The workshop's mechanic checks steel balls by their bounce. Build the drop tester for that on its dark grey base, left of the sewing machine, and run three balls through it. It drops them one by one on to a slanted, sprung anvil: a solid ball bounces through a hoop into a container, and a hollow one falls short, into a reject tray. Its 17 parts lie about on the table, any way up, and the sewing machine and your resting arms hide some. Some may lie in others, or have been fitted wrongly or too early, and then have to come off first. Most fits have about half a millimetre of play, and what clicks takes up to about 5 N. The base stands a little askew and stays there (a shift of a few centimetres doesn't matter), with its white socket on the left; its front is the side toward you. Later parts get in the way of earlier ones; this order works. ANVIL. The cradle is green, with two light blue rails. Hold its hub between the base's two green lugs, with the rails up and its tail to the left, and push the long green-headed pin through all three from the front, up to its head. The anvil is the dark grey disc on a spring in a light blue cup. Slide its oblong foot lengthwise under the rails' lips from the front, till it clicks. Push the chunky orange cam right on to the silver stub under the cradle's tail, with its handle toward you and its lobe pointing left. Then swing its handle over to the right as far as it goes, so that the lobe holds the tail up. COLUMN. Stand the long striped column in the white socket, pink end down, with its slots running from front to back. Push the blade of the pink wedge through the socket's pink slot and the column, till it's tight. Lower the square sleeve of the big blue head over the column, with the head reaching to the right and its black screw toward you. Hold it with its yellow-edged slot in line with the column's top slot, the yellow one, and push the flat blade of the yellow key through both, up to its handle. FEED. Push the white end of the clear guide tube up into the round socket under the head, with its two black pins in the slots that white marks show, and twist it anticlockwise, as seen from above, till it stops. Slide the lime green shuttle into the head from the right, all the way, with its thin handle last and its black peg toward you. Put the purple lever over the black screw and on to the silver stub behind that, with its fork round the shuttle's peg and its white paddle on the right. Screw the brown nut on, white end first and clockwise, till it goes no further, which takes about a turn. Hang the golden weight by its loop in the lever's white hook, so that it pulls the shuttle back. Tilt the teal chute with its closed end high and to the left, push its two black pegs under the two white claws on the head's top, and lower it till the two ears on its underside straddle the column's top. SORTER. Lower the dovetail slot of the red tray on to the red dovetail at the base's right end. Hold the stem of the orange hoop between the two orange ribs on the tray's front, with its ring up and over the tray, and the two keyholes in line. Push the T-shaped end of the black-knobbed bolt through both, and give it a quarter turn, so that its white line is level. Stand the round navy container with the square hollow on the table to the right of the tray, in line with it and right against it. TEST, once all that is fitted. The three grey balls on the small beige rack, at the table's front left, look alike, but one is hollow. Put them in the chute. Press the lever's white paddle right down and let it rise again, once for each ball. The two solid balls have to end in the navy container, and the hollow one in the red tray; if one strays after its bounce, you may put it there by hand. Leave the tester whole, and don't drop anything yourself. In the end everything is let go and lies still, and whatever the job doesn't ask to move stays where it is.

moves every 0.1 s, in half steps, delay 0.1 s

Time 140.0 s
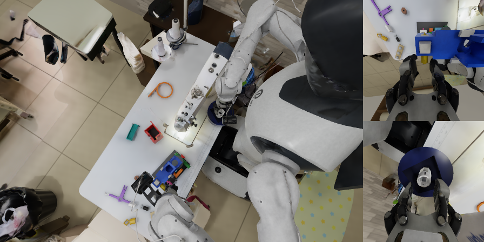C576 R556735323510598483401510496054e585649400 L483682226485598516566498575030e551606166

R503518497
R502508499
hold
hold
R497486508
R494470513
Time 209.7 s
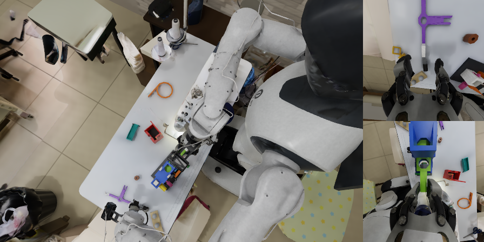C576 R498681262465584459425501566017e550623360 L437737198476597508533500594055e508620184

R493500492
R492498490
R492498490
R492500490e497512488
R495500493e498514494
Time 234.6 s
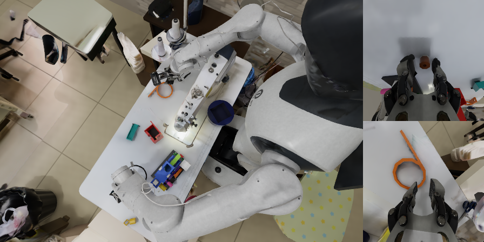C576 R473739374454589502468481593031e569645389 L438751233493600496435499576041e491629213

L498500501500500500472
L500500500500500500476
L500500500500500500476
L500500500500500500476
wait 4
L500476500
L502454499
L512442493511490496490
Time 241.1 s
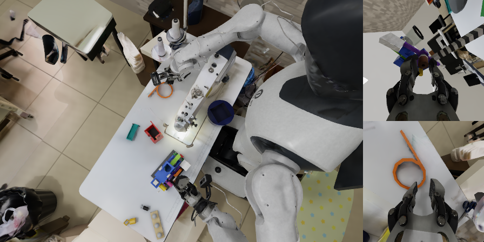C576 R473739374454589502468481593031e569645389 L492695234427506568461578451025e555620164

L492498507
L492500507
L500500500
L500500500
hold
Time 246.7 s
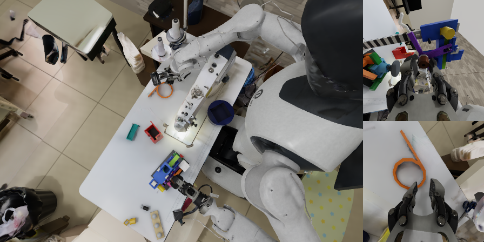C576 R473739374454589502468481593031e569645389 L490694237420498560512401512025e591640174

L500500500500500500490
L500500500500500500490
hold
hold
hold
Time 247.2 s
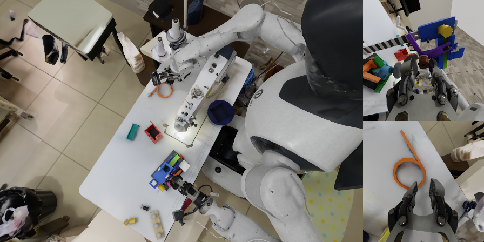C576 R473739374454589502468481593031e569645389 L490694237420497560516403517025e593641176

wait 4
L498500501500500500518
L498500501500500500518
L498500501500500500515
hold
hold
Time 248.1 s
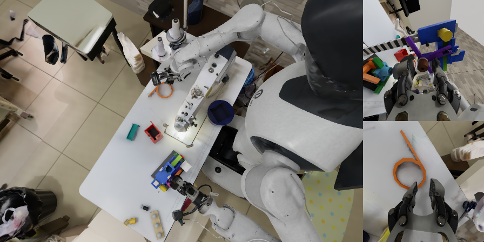C576 R473739374454589502468481593031e569645389 L489694237420497560517403517041e593641176

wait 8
L520502485
L538502472
L531514449492500490500
L515520436485502484500
L478534425471506475500e467438472
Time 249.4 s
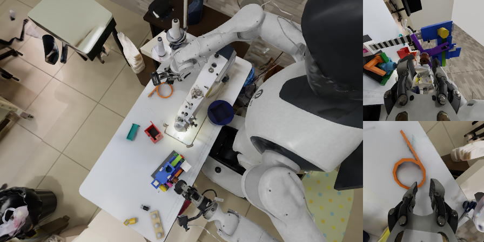C576 R473739374454589502468481593031e569645389 L494695230420501560513403519042e593635174

L449548417461508466500e442436463
L423554415450510466500
L413564417445512464500
L406564421444512467500
L405566424443512471500
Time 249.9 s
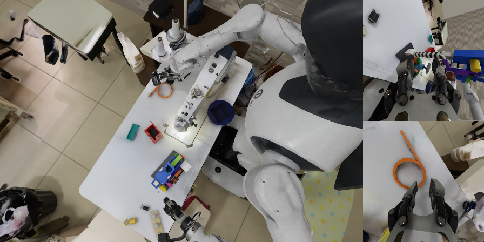C576 R473739374454589502468481593031e569645389 L479711209432548555486418555042e575623166

L403566425443514471500
L400566424445514470500
L397566425444514473500
L397568425443514476500e338500537
L406560438448512482500
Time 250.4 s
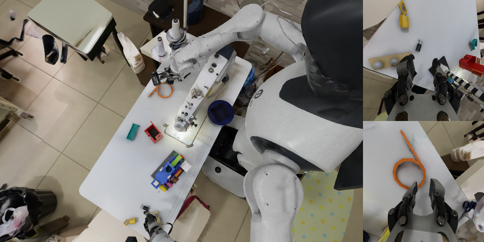C576 R473739374454589502468481593031e569645389 L455729190455585526477460589042e542621166

L421556448451510485500
L446540463464506491500
L464526476476506494500
L485514484488502496500
L495506493
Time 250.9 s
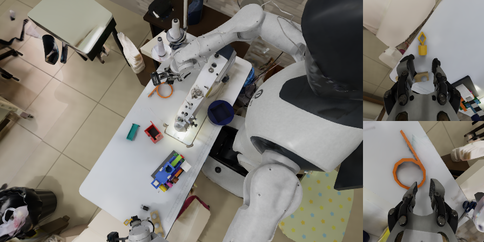C576 R473739374454589502468481593031e569645389 L440739180464593500481492598042e517623176

hold
hold
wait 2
L496520500
L489538500500502500500
L488544498
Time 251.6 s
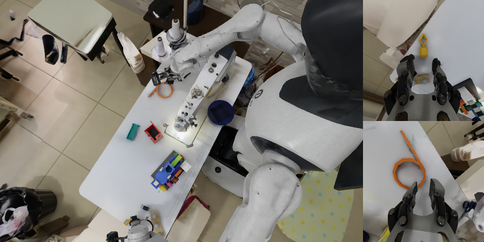C576 R473739374454589502468481593031e569645389 L439742180465594500481493598042e514624179

L490540496
L491534495
L491528495
L496516495
L499506496
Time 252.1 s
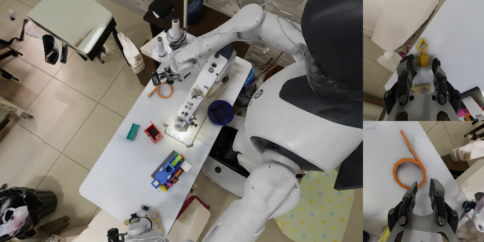C576 R473739374454589502468481593031e569645389 L436750179465594500481493598042e507629185

hold
hold
hold
hold
L500500500500500500460
L500500500500500500460
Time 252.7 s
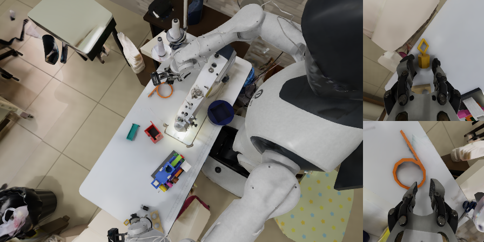C576 R473739374454589502468481593031e569645389 L436751179465594499481494598042e507630186

L500500500500500500471
L500500500500500500474
L500500500500500500474
L500500500500500500474
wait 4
L505478502
L510456504
L523424519503508518490
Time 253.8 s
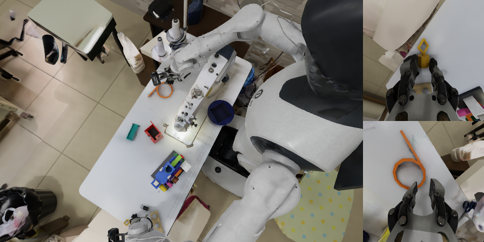C576 R473739374454589502468481593031e569645389 L437749179466594498482495598027e511628183

L535406538503516535490
L555400556507518549490
L564396569509520559490
L576406566509518561490
L578416561509518559490e594466482
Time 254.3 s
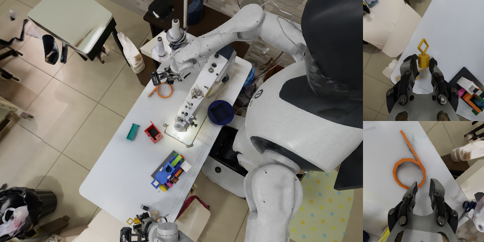C576 R473739374454589502468481593031e569645389 L448725188432573507500491600027e539620166

L574436555509514559490e545476495
L565450549508512557490
L553466546508510557490
L536474546509508559490
L526486550507508560490
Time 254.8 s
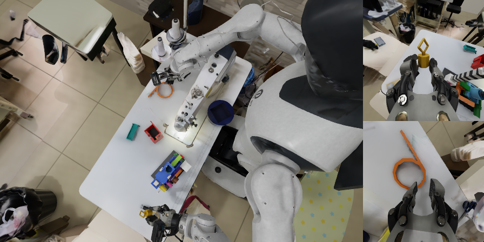C576 R473739374454589502468481593031e569645389 L462709200405524519517490598027e549622165

L521492552506508562490
L516492556505506565490e584664520
L516498561507504566490e598680540
L512506556509500550490
L504502542508498536490
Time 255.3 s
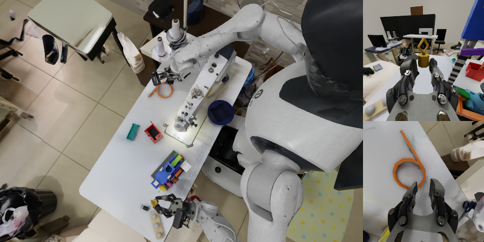C576 R473739374454589502468481593031e569645389 L468707211406480526527498596027e554649169

L503498533504500520490
L504500531503500507490e538538526
L501498519e536522516
hold
L497496499
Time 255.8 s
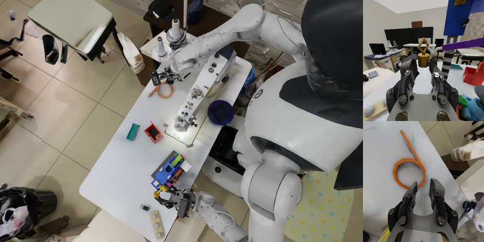C576 R473739374454589502468481593031e569645389 L469708219410464525527499596027e561664177

hold
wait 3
L504502505
L508504510499500498490
L506504509
L506504509e528510510
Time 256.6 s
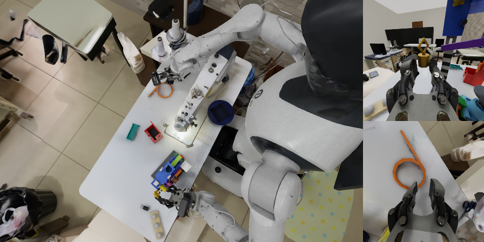C576 R473739374454589502468481593031e569645389 L470708220410464525527499596027e562664177

L508506510e533514513
L506504500
L503504503
L504508505
L505510507e522512513
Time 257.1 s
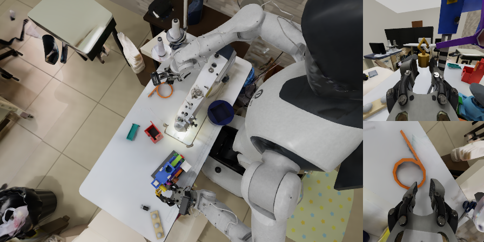C576 R473739374454589502468481593031e569645389 L471709221410465525527499596027e566666179

L506510509e526514516
L504510500
L503510501
L501508504
L501506504e516510513
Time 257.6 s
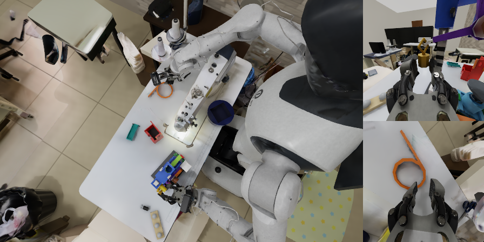C576 R473739374454589502468481593031e569645389 L473712223410465525527499596027e569669182

L501508504e519510514
L499508498
L499504498
hold
hold
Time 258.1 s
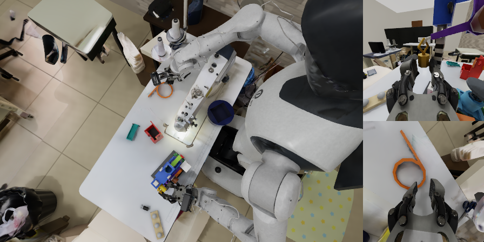C576 R473739374454589502468481593031e569645389 L473713223410465525527499596027e571671184

hold
L500502500499500498514
L500502500499500498510
L500500500499500498508
hold
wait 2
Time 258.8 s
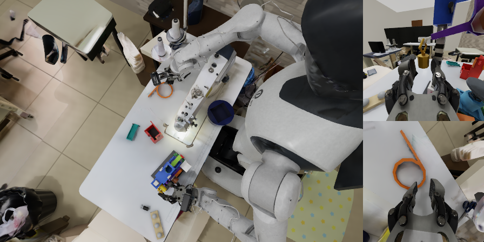C576 R473739374454589502468481593031e569645389 L473713223410465525527499596036e571670184

hold
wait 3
L521510494500500500517
L542518487501502502517
L547526472505508485511
L538526461505514470500e534446467
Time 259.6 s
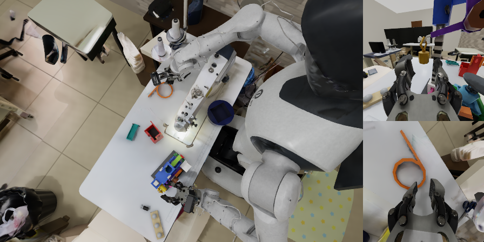C576 R473739374454589502468481593031e569645389 L478715221410466526528498596051e573668182

L524518452506522457500e523414444
L514514445507524448500
L501512454509524447500
L493514466511520448500
L472516483514514445500
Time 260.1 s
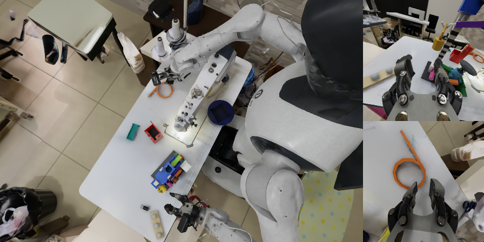C576 R473739374454589502468481593031e569645389 L481721210409502541539474589052e572648170

L458518493517510439500
L443514508519506439500
L436516513518502437500e429446490
L428516525519500439500e424462498
L422514527517496441500
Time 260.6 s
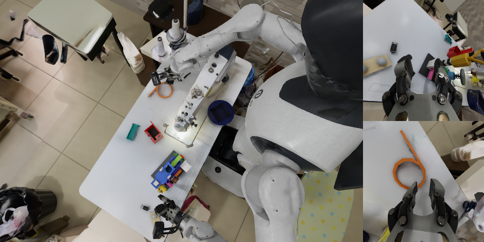C576 R473739374454589502468481593031e569645389 L468727209424544548516442580052e555631165

L420516536515492440500
L422516542513490441500
L422514559511486442500
L425516567508482441500
L437518585503480443500
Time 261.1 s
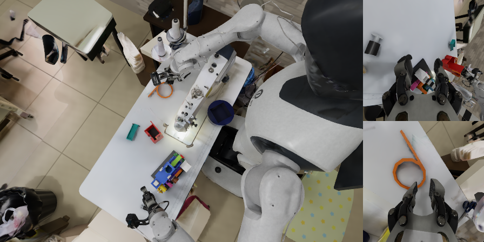C576 R473739374454589502468481593031e569645389 L452732218450571549475434571052e532626169

L445522593495478444500
L473514561494490468500e426490568
L490506517495500493500e484506515
L502506488
L497502493
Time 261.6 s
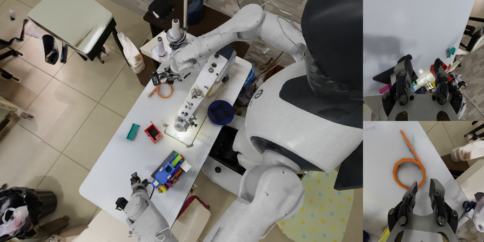C576 R473739374454589502468481593031e569645389 L443735235472585544444448564052e506620187

L496500495
L496500495
hold
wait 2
L484506552497486482500
L468512603494474464500
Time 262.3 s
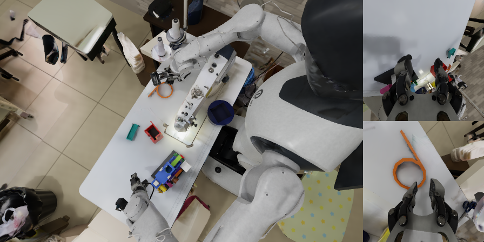C576 R473739374454589502468481593031e569645389 L442736235473586542440450563052e504620189

L457506646494476468500
L459508639490474476500
L464506637490476485500e458532599
L463500640489478494500e470536596
L471498626491480495500
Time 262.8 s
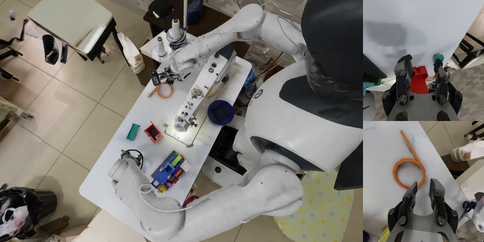C576 R473739374454589502468481593031e569645389 L432737267483594530416471546052e490624214

L476498613492484497500
L481500577494488500500
L489500554497494499500
L496500521
L499500509
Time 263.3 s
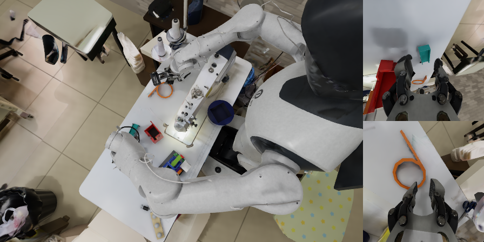C576 R473739374454589502468481593031e569645389 L427737287482596523411475538052e487630232

hold
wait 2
L499520507497496499500
L496540512496492495500
L497546514498494494500
L494544511499494496500
